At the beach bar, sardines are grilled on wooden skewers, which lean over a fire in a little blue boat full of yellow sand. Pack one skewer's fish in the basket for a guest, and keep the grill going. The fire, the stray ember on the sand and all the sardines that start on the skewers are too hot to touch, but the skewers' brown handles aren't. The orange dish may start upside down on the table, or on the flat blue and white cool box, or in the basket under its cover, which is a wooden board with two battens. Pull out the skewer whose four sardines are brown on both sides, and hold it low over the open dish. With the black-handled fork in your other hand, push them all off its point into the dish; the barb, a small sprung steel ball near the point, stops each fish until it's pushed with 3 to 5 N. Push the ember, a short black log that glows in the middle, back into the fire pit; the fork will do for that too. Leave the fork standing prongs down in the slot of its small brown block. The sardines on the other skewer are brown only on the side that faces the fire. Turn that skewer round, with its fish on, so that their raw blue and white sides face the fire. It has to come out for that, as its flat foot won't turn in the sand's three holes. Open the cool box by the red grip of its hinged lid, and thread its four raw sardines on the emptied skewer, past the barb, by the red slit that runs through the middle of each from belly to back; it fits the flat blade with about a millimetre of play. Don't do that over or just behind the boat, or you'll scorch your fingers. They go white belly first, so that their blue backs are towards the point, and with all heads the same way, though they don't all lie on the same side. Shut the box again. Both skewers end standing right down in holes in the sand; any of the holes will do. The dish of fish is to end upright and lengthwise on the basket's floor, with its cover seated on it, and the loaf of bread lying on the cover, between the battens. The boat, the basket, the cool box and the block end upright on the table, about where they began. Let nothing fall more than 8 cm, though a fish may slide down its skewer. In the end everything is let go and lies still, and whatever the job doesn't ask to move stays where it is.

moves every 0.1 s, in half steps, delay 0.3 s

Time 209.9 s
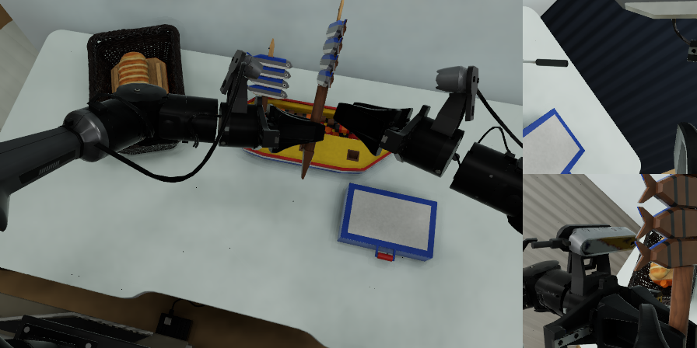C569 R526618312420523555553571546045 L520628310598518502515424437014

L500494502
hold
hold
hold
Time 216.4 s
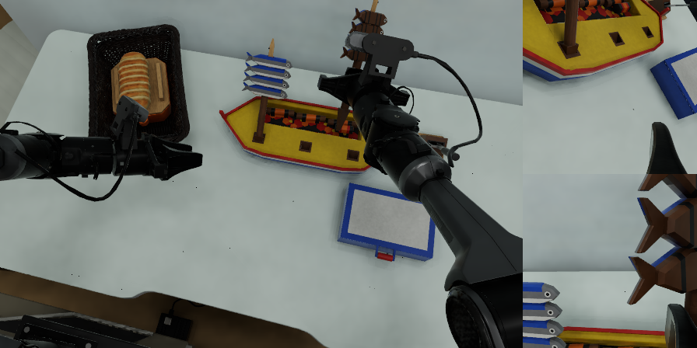C569 R542659354505560580598512486013 L472667318586545523549437439039

R540540512496534464490
R536538506496534464490
R532536497496536464490
R530536489496536466490
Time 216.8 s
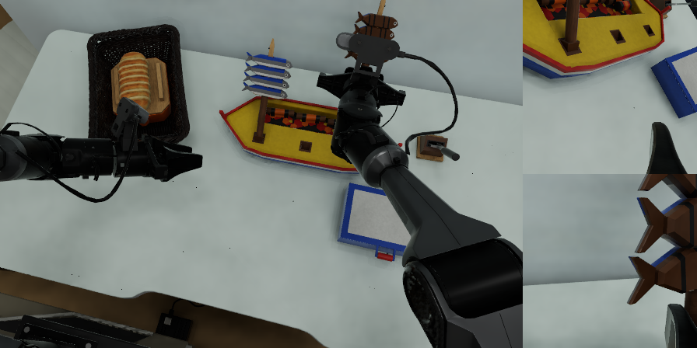C569 R548666359530559575594492468013 L472668318586545523549437440039

R524534480497534470490
R521530477496528474490
R517522478497524478490
R511516483499516486490
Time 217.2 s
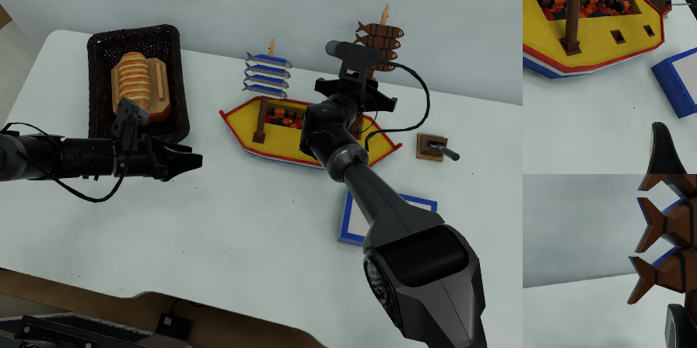C569 R552674358556552565583473451013 L472668318586545523549437440039

R508512488500510490490
R506510490503506493490
R505510493503504493490
R505510493503504495490
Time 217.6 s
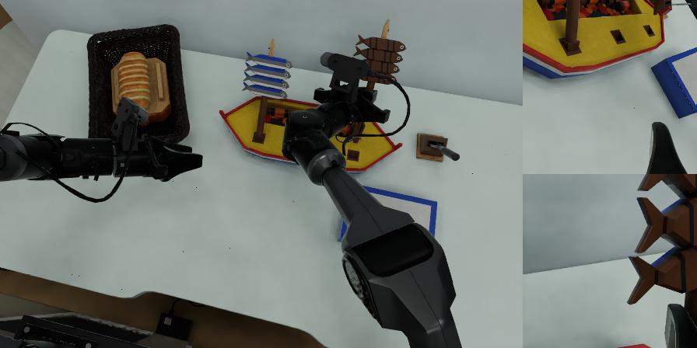C569 R553678355563549559577466446013 L472668318586545523549437440039

R505512493503504493490
R505506495503502493490
R505498497503502495490
R506494499503502495490
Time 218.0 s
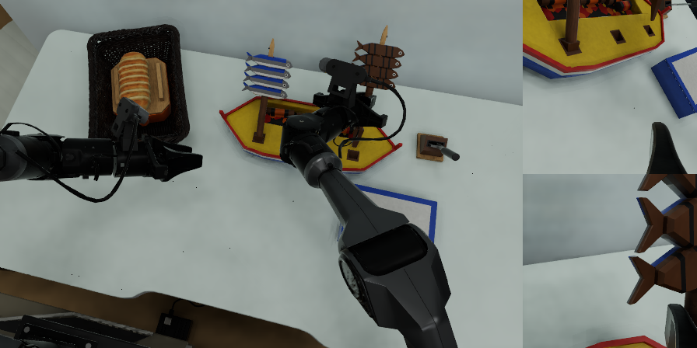C569 R553681354564550558576465445013 L472668318586545523549437440039

R506492499503502495490
R506492499503502495490
R506492499503502495490
R504494499
R502496500
hold
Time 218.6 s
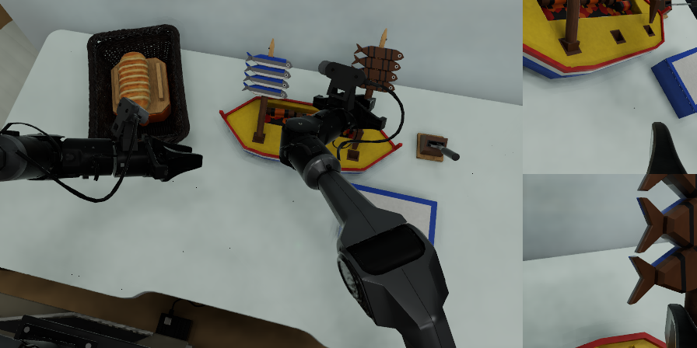C569 R553681354565549558576465445013 L472668318586545523549437440039

hold
hold
hold
hold
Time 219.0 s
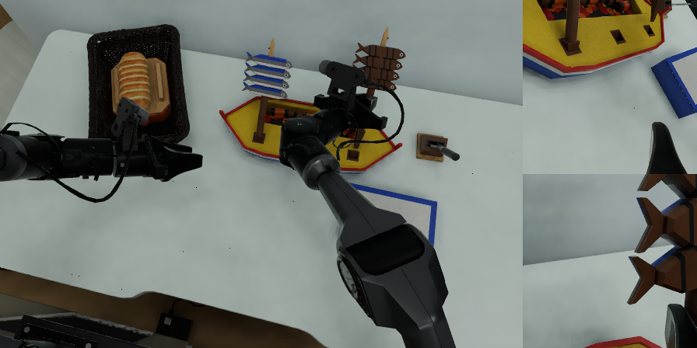C569 R554681354566547558575464444013 L472668318586545523549437440039

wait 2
R498508492
R495518485
R493526477
R492530475502498500490
R494530473
R492524475
